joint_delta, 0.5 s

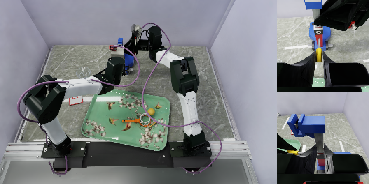R joints 18 135 104 30 -68 -1, 499 36 204, 5 100 -1, 100 -5 -1, 16. L joints -45 100 60 20 -37 -13, 415 43 175, 96 -9 -27, -9 -100 1, 15. Camera -197 -38 878, 53 -2 -85, -1 -100 1

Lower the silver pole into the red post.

R501494499495505500497 L506522524496496498485
